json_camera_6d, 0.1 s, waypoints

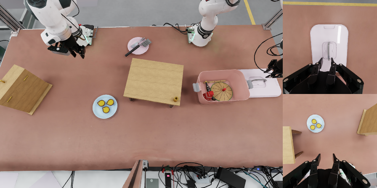R -372 -228 845, 2 34 94, -98 -16 8, 49. L 887 -139 1001, 1 35 94, 2 94 -35, 35. Camera 1046, -2 -34 -94
{"right": {"position": [-0.372, -0.228, 0.845], "rotation": [-0.183, 0.925, -0.334, -0.983, -0.164, 0.084], "gripper": 0.049}, "left": {"position": [0.887, -0.139, 1.001], "rotation": [1.000, -0.021, -0.007, 0.017, 0.936, -0.351], "gripper": 0.035}}

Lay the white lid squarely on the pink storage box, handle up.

{"right": {"position": [-0.372, -0.228, 0.845], "rotation": [-0.172, 0.927, -0.334, -0.985, -0.154, 0.080], "gripper": 0.048}, "left": {"position": [0.891, -0.130, 1.002], "rotation": [1.000, -0.018, -0.016, 0.011, 0.940, -0.342], "gripper": 0.035}}
